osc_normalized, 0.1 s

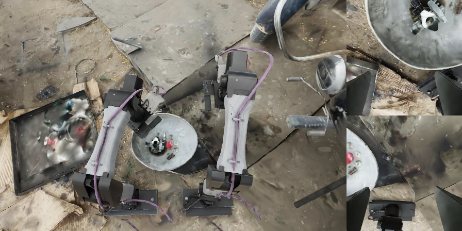R 274 -203 297, 43 1 -90, 3 -100 0, 87. L 245 110 212, 21 -16 -96, -74 -67 -5, 87. Camera -111 -36 954, 48 1 -88, -3 -100 -2

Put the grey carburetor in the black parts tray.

[0.000, 0.000, 0.000, 0.000, 0.000, 0.000, -1.00, -0.013, -0.040, -0.054, 0.019, 0.026, -0.112, -1.00]
